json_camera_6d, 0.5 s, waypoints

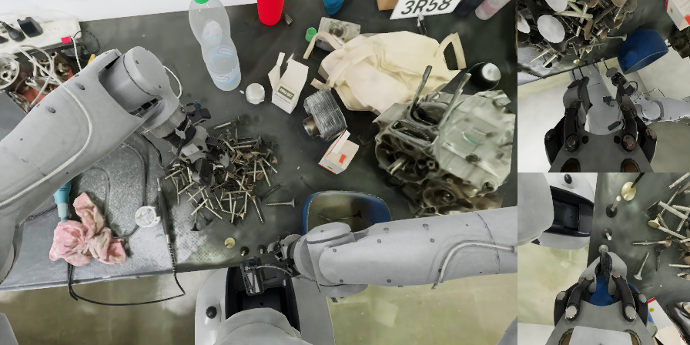R 48 195 654, -32 24 92, -27 -95 15, 5. L -86 -2 593, 50 60 62, 86 -36 -35, 44. Camera 755, -1 -17 -99
{"right": {"position": [0.048, 0.195, 0.654], "rotation": [-0.908, 0.202, -0.367, -0.273, -0.950, 0.153], "gripper": 0.005}, "left": {"position": [-0.086, -0.002, 0.593], "rotation": [-0.019, -0.713, 0.701, 0.864, -0.365, -0.348], "gripper": 0.044}}

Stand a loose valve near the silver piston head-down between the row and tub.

{"right": {"position": [0.048, 0.196, 0.656], "rotation": [-0.909, 0.198, -0.367, -0.270, -0.950, 0.156], "gripper": 0.000}, "left": {"position": [-0.087, -0.002, 0.594], "rotation": [-0.019, -0.713, 0.701, 0.863, -0.366, -0.349], "gripper": 0.045}}
